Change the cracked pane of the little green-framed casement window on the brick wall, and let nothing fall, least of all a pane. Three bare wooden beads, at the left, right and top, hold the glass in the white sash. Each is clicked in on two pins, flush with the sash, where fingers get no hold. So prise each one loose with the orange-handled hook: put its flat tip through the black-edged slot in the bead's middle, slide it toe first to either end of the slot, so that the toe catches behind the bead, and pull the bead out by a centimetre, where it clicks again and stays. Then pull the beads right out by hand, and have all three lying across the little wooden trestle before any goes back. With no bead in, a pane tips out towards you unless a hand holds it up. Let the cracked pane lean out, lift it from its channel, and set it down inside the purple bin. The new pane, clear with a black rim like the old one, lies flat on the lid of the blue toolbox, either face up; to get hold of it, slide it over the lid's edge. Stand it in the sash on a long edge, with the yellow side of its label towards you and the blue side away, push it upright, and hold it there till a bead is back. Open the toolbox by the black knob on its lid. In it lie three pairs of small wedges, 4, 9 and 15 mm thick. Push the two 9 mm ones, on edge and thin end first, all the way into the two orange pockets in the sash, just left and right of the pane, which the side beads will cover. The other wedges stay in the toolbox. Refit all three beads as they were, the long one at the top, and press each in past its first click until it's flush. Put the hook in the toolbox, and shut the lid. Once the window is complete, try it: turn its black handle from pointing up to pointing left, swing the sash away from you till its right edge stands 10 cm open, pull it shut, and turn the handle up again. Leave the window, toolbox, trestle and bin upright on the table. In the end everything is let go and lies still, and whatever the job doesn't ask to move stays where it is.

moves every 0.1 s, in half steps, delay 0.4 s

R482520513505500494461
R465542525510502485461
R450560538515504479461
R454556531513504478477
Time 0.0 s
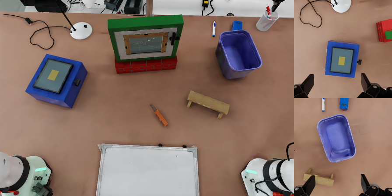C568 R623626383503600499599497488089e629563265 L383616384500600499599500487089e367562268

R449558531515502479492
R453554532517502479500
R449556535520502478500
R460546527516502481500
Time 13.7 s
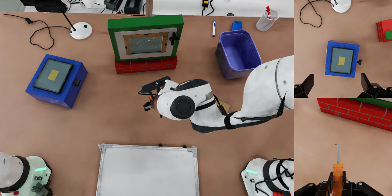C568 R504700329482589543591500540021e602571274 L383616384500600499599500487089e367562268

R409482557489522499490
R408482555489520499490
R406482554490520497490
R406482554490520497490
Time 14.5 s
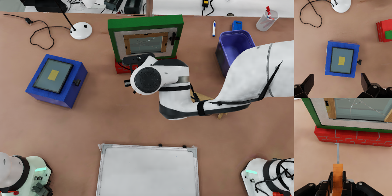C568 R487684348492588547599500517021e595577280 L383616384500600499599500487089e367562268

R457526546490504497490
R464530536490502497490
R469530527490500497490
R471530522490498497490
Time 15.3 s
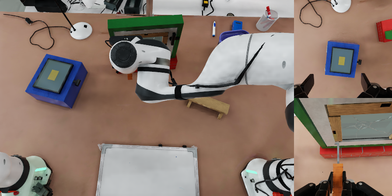C568 R478679362496588547600501507021e587586287 L383616384500600499599500487089e367562268

R479530514490498497490
R480532508490498497490
R480532504490496497490
R480532499490496497490
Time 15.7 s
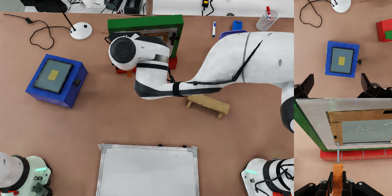C568 R478679365496588547600501507021e586588288 L383616384500600499599500487089e367562268

R481530497490496497490
R481530497490496497490
R482530496490496497490
R483526498492498498490
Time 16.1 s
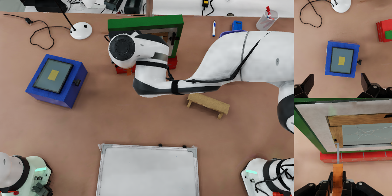C568 R477679367496588547600501507021e586589289 L383616384500600499599500487089e367562268

R486516502
R489506504
R496496504
R502492501
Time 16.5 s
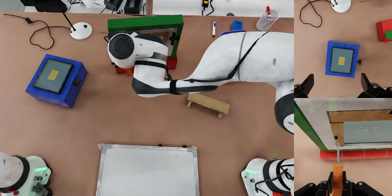C568 R476682366496590544600500509021e585591290 L383616384500600499599500487089e367562268

R504492500
R505494498
R506496496
R506496496
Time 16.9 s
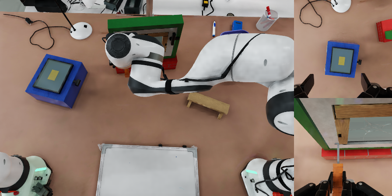C568 R474683367496590543600500509021e583593291 L383616384500600499599500487089e367562268

R506496496
R506496496
R506496496
R506498496
R506500496
R506502496
R505502498
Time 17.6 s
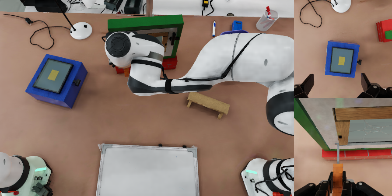C568 R474683367496590543600500508021e583593290 L383616384500600499599500487089e367562268

hold
hold
hold
hold
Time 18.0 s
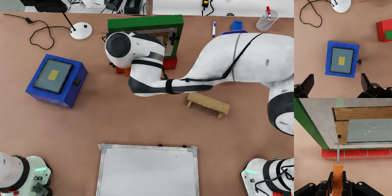C568 R475682366496590543600500509021e583592290 L383616384500600499599500487089e367562268

hold
R526478497
R553456493501500503490
R579436490
R597422485504498502490
R606418481
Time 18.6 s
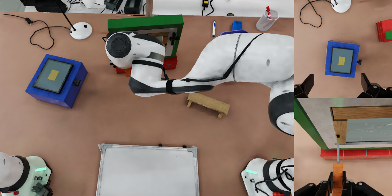C568 R476682366497590543600500508021e585590289 L383616384500600499599500487089e367562268

R606420475504496502490
R593432484504496502490
R580442493504494502490
R550466503502494501490
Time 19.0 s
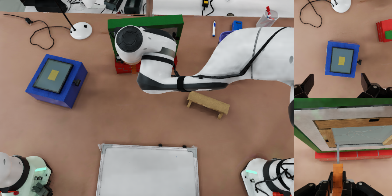C568 R487673366497590544600501507021e592582285 L383616384500600499599500487089e367562268

R521484511501494503490
R500498513
R485504517499494502490
R483502516
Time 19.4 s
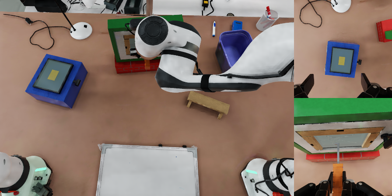C568 R501663366496589545600501507021e601573278 L383616384500600499599500487089e367562268

R480502513
R479502512
R479502512
R479502512
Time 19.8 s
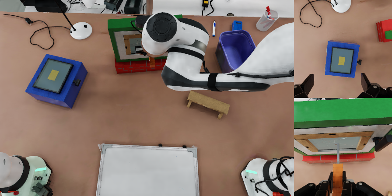C568 R503662367496589546600500507021e604571277 L383616384500600499599500487089e367562268

R479502512
R479502512
R482502509
R486502506
R492500503
